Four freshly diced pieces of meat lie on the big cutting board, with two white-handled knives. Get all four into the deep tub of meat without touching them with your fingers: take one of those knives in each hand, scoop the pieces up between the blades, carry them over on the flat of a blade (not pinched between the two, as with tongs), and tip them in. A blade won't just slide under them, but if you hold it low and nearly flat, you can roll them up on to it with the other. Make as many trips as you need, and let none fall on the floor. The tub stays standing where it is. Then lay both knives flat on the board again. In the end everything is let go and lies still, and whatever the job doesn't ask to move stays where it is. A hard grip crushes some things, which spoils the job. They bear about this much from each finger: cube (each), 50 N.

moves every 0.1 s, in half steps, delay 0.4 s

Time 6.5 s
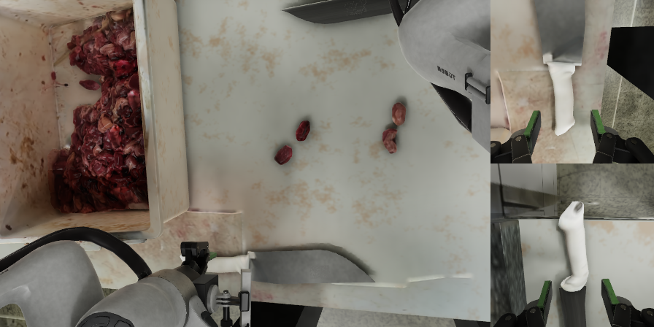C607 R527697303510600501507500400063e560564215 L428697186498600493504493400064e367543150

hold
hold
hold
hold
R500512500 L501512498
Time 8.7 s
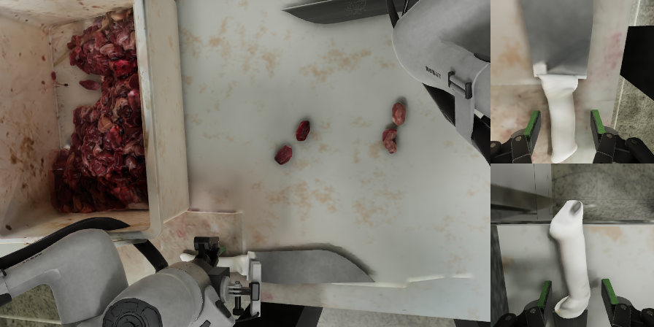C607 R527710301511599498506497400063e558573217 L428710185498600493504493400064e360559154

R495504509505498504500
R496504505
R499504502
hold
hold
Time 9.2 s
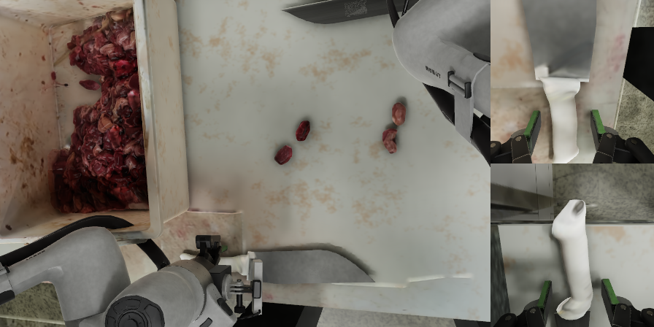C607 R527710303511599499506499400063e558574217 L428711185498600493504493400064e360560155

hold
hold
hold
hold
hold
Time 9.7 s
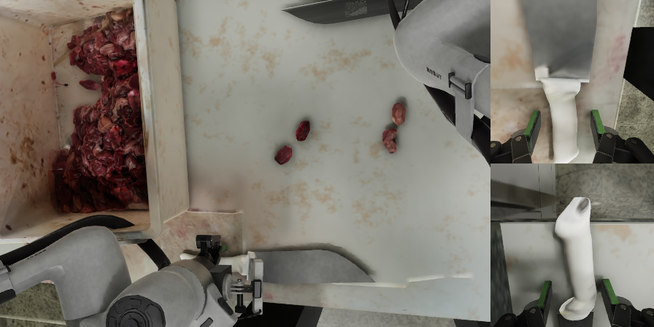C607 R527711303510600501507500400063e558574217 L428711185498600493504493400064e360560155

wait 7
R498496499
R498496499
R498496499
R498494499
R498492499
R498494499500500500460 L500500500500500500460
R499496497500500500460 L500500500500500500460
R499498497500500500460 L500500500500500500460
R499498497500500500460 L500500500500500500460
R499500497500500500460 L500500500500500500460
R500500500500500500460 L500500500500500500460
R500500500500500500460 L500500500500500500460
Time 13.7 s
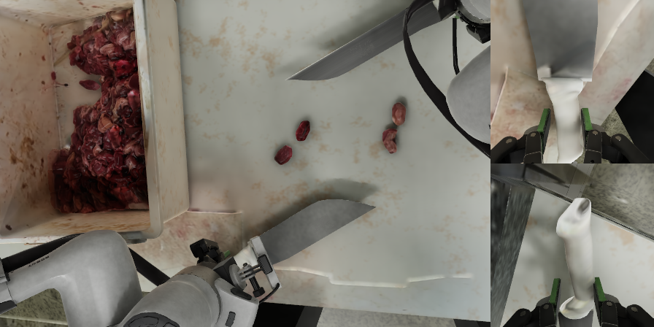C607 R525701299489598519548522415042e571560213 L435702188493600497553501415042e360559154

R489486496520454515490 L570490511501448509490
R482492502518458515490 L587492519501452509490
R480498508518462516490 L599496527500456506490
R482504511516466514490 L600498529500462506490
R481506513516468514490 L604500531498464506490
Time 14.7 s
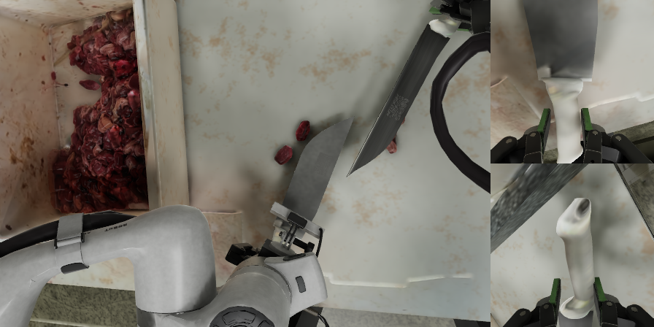C607 R521695293460588525578547459042e594566209 L458700195487599497591511461042e364578175

R487510515515468513490 L599506525496466505490e594524597
R486510516515464513490 L594510523496470507490
R492512518511472512490 L572508518496478507490
R491516520513472513490 L558520511494486504490e573500558
R491520520513472513490 L539528503491492503490e561498544
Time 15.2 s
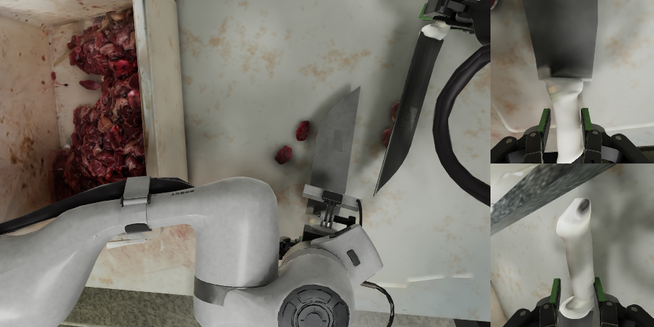C607 R517694292448582523580556481042e605576206 L475701201486599496598513483042e375588191

R491522520509478511490 L528526499491496501490
R492532523506486508490 L520522496492498499490
R495542521502492507490e492554506 L518514496494498498490
R497546520e484542511 L517508493494498498490e532474519
R498544518 L520506492495498496490e532468519
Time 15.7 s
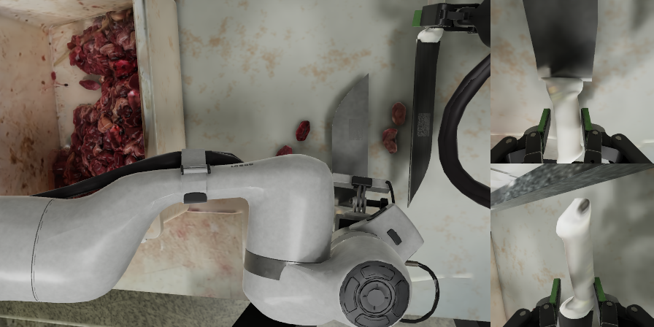C607 R514693291438577518578562504042e613586202 L484706204483598493598517491042e386590201

R502540520498500499490 L517504493
R502542520 L511498498
R504544520 L509496499
R504548518 L507494498
R504548518e470512520 L508494496e528458516
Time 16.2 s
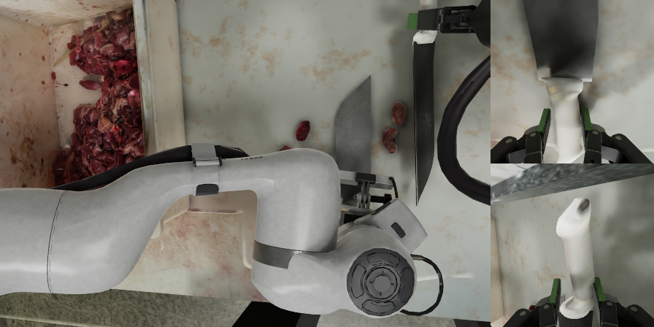C607 R512696291435574517575565509042e614592201 L486709203484598491598516492042e389590203

R506542519e473510518 L505494497e527462515
R508536520 L500496500
R509528522 L499496502
R511526523
R512526521
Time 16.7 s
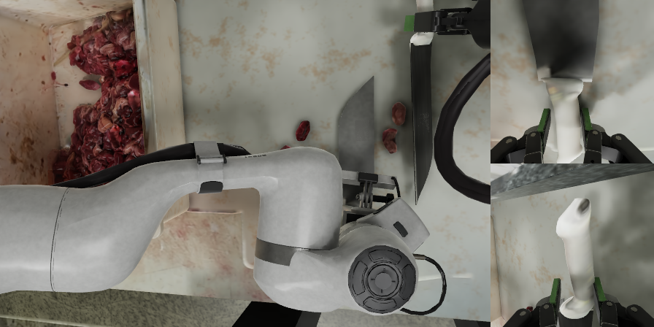C607 R511699290434574516575565510042e613594202 L487709203485598490599515492041e392587204

R512526521
R509522518 L499502496
R502514513
R500508506
R497504501
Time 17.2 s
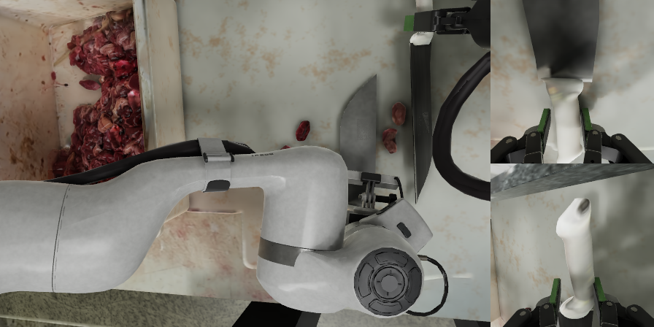C607 R512701292435574516576565509042e612594203 L486708204483598491598516491041e394583206

hold
hold
hold
L503500497
L503500497
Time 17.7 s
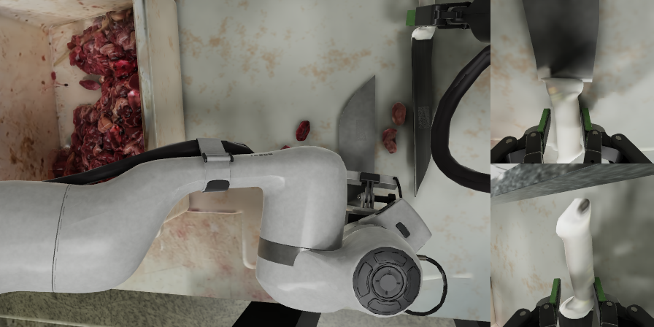C607 R512703294436575517577564508042e610595204 L486708203483598491598516492041e394583206

hold
hold
hold
hold
hold
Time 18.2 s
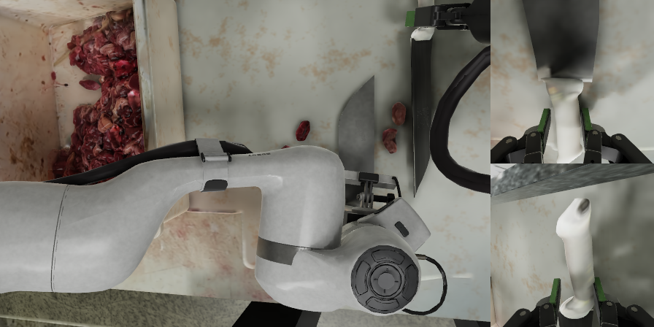C607 R512703293436575517576564508042e610595204 L486709203484598490598516492041e394584205

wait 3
R498496499
R498496499
R498496499
R498496499
R498496499
hold
hold
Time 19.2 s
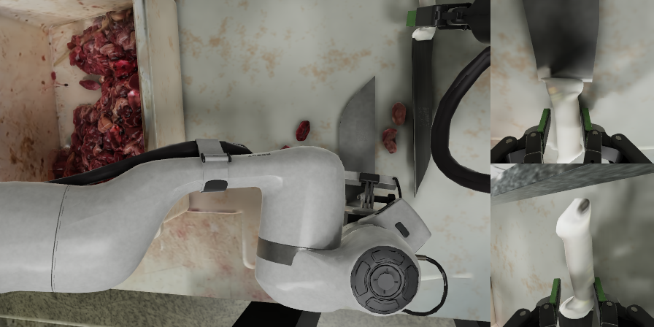C607 R513703293436575517576564508042e610595204 L487709203484598490599515492041e393584205

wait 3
R499502497 L500500500
R498502499 L502500501499500504490
R496502499501500498490 L504502501
R494504500 L506502502
R492504499501502496490 L517504499
R491506501502504494490e475476517 L527504501e536500518
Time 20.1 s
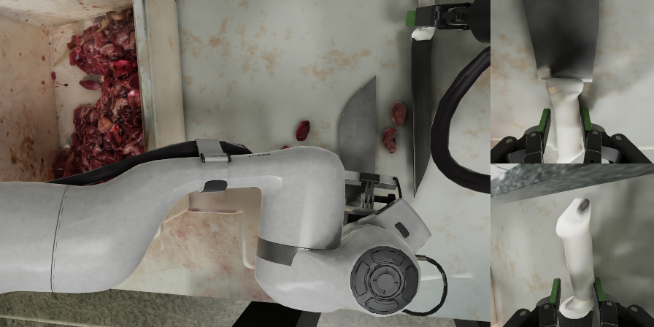C607 R512703293435574517576564508042e610595204 L486708203484598491598515492041e393584205

R491506503502504494490e472472520 L536506499e543502523
R493510502503504492490 L542506501
R495504503505506491490 L538506500495496503490
R497500503508508490490 L532506500495494503490
R497494503510512491490 L522506499495494503490
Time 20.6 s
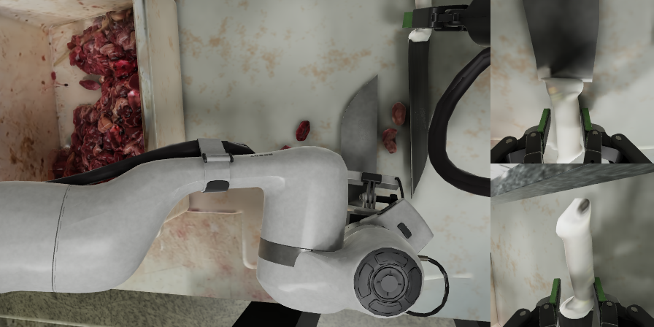C607 R510703293435574518576565508042e609595204 L488708204483598491598516490041e395584206

R495490503509514492490 L515506499495492503490
R493486502509512492490 L511504498495492503490
R491484501507512492490 L511504498495494503490
R487482500504510493490 L512504496497494503490
R485480501503508492490 L512504496497494503490
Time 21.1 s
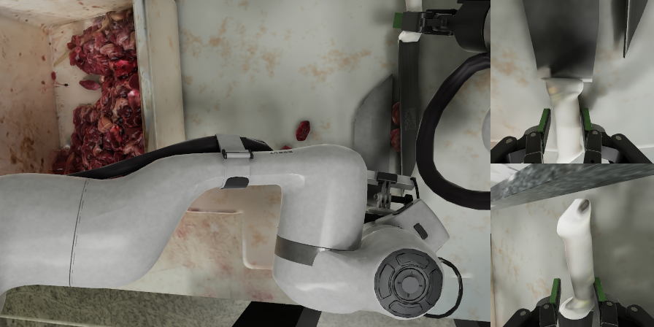C607 R507702293435572525576565509042e606593207 L491708204483598491598516489041e398585208

R485480501502508494490 L512504496
R487480502500508494490 L511504498
R485482501500506494490 L509504499
R485484501498506493490 L504502499
R482486502497506495490
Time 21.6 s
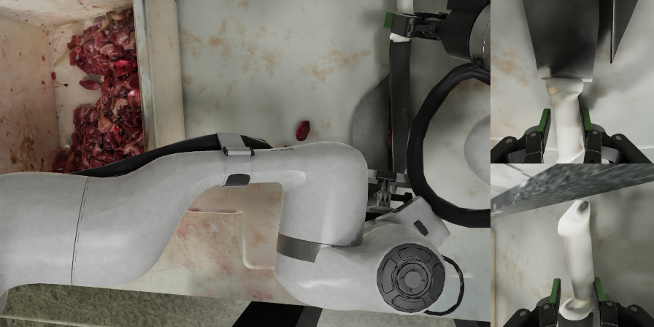C607 R504699293437571531576564510042e601588209 L492708204482598490598517491041e399585208

R480486504497506495490
R478488503499506496490
R475488504499506496490
R475492504500508494490
R473492504500506494490
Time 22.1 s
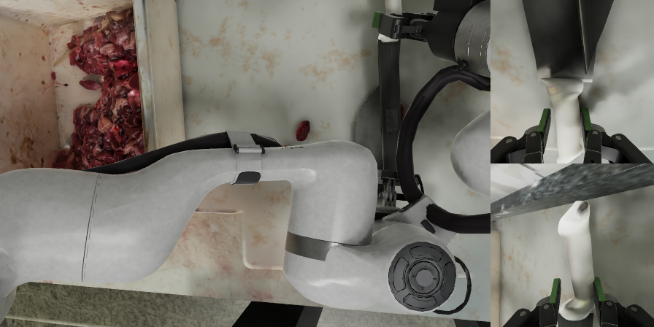C607 R499697293437571531577564510042e597585211 L493709204481598489598518492041e401585209

R473494506500506494490
R475494506499506496490
R478494509499506496490
R483494513500506494490
R490478516500506494490
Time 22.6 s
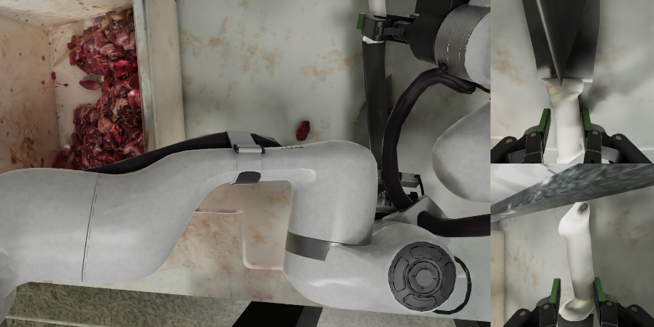C607 R493696292437571532577564510042e591583213 L493709204481598489598518492041e401585209

R496464518500506494490
R527458520500506494490 L497500495
R553458518500506494490 L499500489
R581468510497506495490 L500500481
R598480503497506495490 L499500477
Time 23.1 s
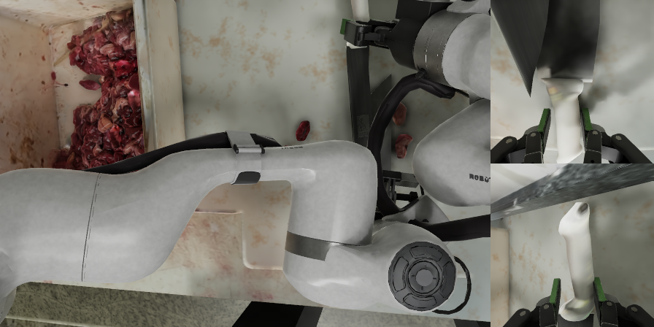C607 R488695291437571532576564510042e588581214 L493709204482598489598518492041e401585209

R607488496 L501500473498500499490
R581492491 L499502478
R559508501497488495490 L498502480
R539522511496478494490 L498502482
R520520517497480497490 L497502484
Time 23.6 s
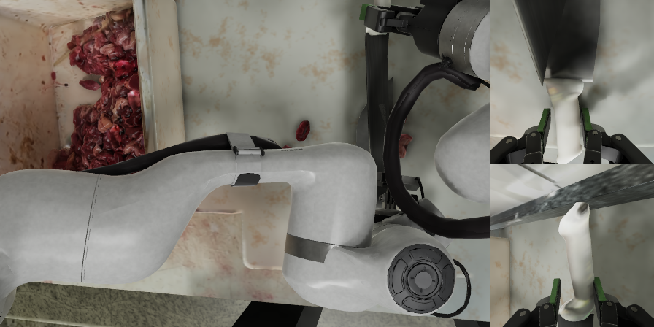C607 R500691295439571536577563507042e594578212 L493709202482598488598517491041e401586209

R506532525500486500490 L496502486
R494542525500490500490 L495504490
R485546520500490500490 L494504492
R483542520500492500490 L494504492
R487536521e481534513 L494504492
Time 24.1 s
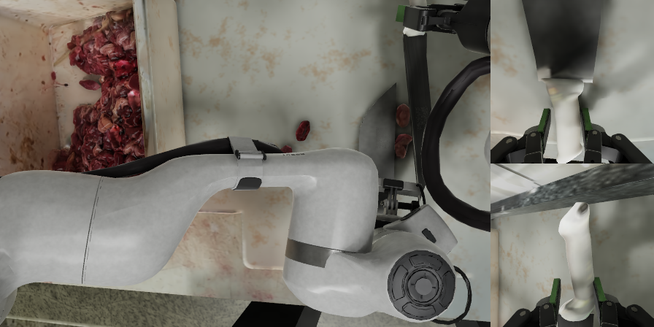C607 R510692294438573529578561512042e605582207 L494709200482598488598517490041e401586209

R494532519e479524512 L496502492
R494530517 L497502497
R495528515
R495530515
R497528514 L501500504
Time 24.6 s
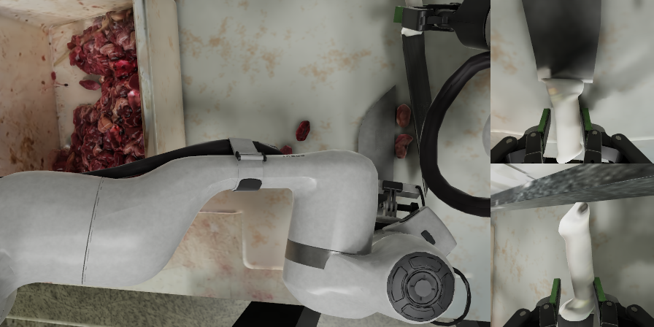C607 R508698295436572526577562516042e606590207 L493709199482598487598517491041e401586209

R500524513 L501500504
R500522513 L501498504
R502518511497500495490
R502516511497500495490
R502516511498500493490
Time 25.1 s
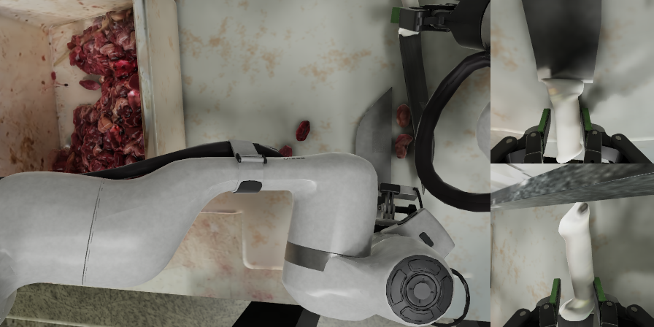C607 R507701295435572526576563517042e605592207 L493709198482598487598517492041e401586209

R501514509497500495490
R500510506
R503504503
R504500499
R505500497
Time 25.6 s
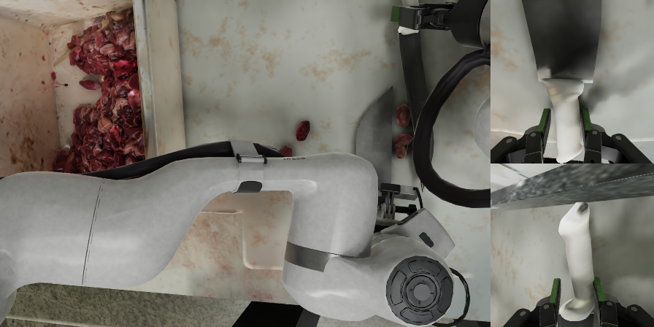C607 R507703296436572526577562516042e604593208 L493709199482598488598517492041e401586209

R506498496
R503498497
R503496497
R503496497
R503496497
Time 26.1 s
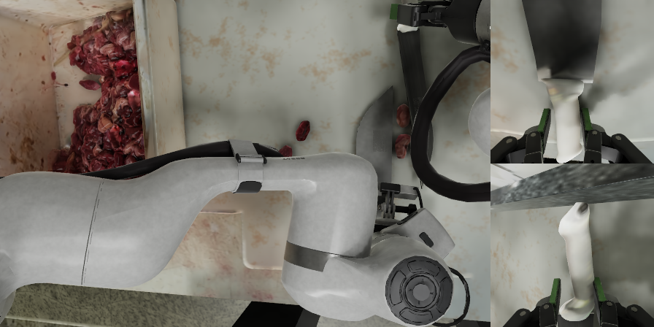C607 R507704297437573526577561516042e603593208 L493709199482598488598517492041e401586209

R507496492502502501490 L502500501499500502490
R511496487502506501490 L504500501498498506490
R515496482504510501490 L504498501499498510490
R516494478506514502490 L506498502497498514490
R517492474507516504490 L508498503497498516490
R515492473507518504490 L507498504497500516490
R513490475507518504490 L509498505498500512490
R508488475507518504490 L507498504499500510490
R498486480509518503490 L503498503497498509490
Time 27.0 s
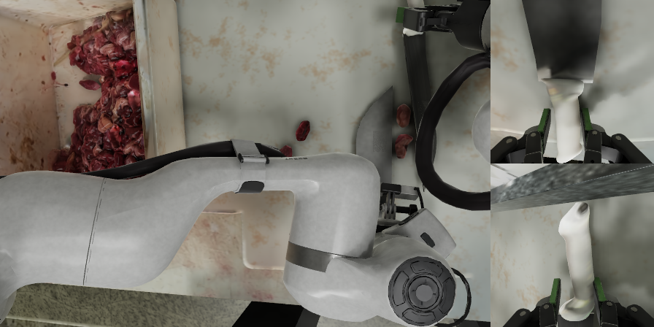C607 R510704295438573530578561514042e603591208 L494709199480597488598519492041e402585210

R485482487513516504490 L499498502497498509490
R476478490514514503490 L497498501497498509490
R469474492511512504490 L497498501497500509490
R468474494509510503490 L498498499495500509490
R470472494508510503490 L502498501496500505490
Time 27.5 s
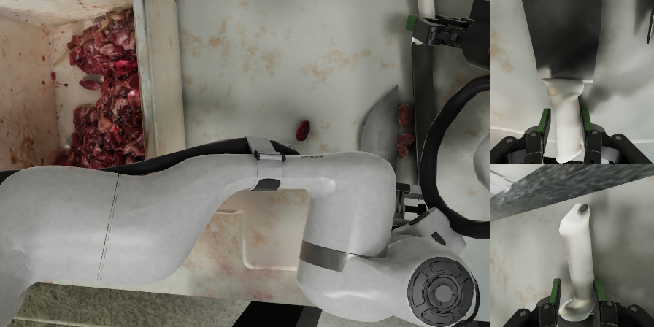C607 R513704292440570540578561510042e601588209 L495709199479597488598521492041e406585211

R473472493507508504490 L504500501
R472474490505508504490e472482509 L504502499
R468476489503506505490 L505502497
R466478489503504505490 L505502497
R461476489504502506490 L505502497
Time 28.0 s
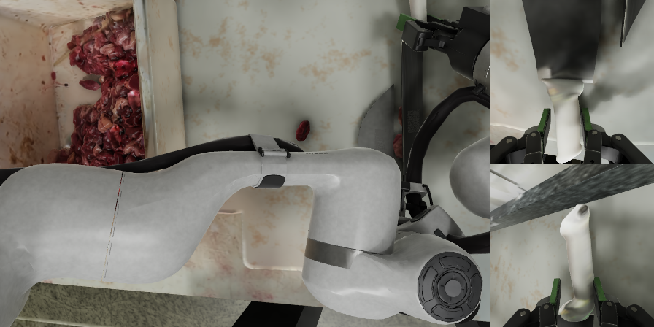C607 R509701293443567547579560510042e593584213 L494708199475596487597524493041e407585211

R460476488505502504490 L503502497
R458478488505502504490 L501502496496500492490
R455480489 L501502498496500488490
R455482489 L499500497496500480490
R455486489 L501500498495500471490
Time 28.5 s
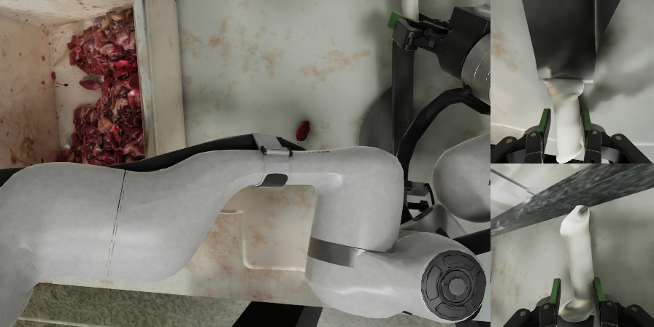C607 R506698293444567549579561508042e589581214 L495708200475596487597524493041e407586211

R455490489e477506507 L501498498498500463490
R455492489e478508508 L499500497498500461490
R455492489 L497500495499500464490e428492463
R455494489505502504490 L499500491499500470490e443488468
R457492490505502504490 L499500491501502479490
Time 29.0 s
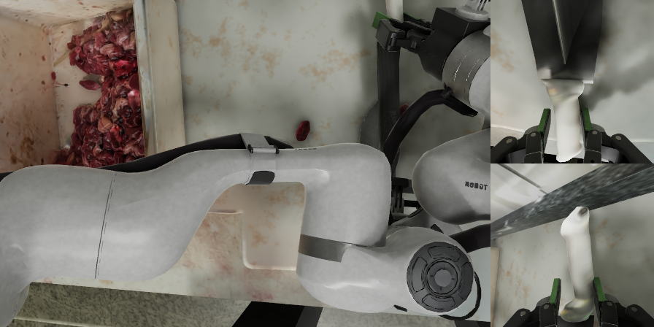C607 R500696293444567549579561508042e584579215 L495708200483597484598516493041e402587209

R461490491505502504490 L499500491503502486490
R468474494 L497500491503504491490
R480476497 L496500492504504493490e500474500
R488478498e504496499 L494500494504502495490e500474500
R493484496 L491500497
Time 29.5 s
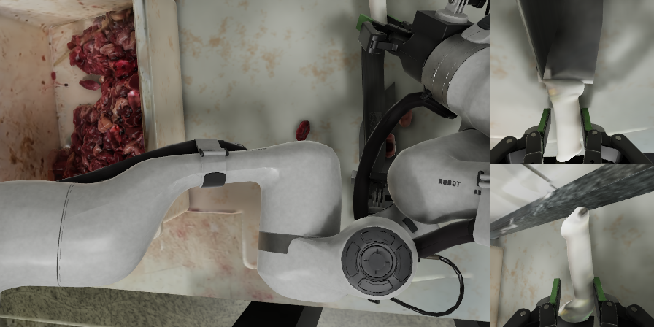C607 R494695292444566549579561508042e581579216 L496708200497598482600502495041e392588205

R492488493 L489498501
R492490491 L491496503
R495490490 L495496503
R496492492
R497496495
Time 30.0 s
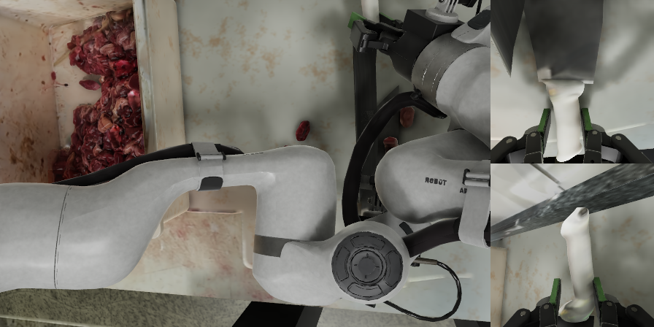C607 R492693292444566550579561508042e579578216 L496709199500598482600499493041e392587205

hold
L504502499
L504502499
R497502503 L504502499
R497502501 L504502499
